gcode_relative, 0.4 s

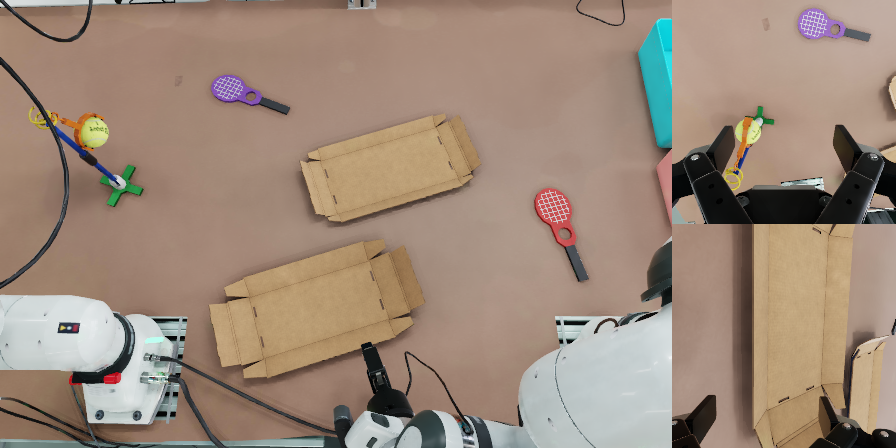R -30 -6 95, 67 21 -71, 68 21 70, 87. L 564 471 444, 5 3 -100, -21 -98 -4, 88. Camera -65 22 1036, 33 4 -94, 1 -100 -4

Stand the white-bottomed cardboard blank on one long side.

T1 G91 G1 X13.0 Y6.1 Z-33.8 A0.0 B-0.3 C-0.4 S39.7
